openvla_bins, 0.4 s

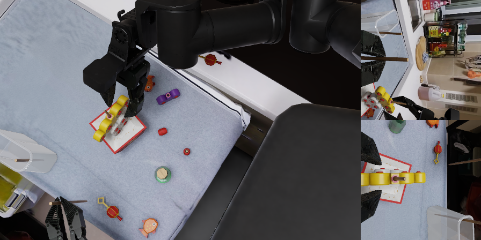R -152 -27 782, -28 60 75, -84 -54 12, 44. L -244 169 646, -36 -85 38, 93 -36 9, 5. Camera 926, 0 -22 -97

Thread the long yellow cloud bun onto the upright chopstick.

134 116 112 128 128 128 119 128 128 128 128 128 128 0
